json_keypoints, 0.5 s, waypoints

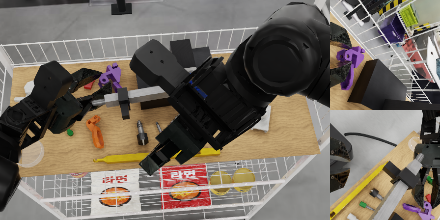R 449 47 134, 0 42 -91, 71 -64 -30, 11. L 659 141 58, 67 -54 -51, -71 -68 -20, 22. Camera 239 38 774, 43 -3 -90, -8 -100 0
{"right": {"points": [448.9, -4.2, 242.5, 437.6, 56.6, 138.4, 459.8, 36.5, 129.0]}, "left": {"points": [578.8, 206.2, 119.0, 643.8, 126.6, 53.5, 673.5, 155.2, 61.7]}}

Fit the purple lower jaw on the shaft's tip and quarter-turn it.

{"right": {"points": [448.7, -4.1, 242.4, 437.7, 56.3, 138.2, 459.5, 36.8, 129.1]}, "left": {"points": [520.0, 222.8, 182.0, 608.1, 178.6, 112.9, 620.5, 186.8, 126.3]}}
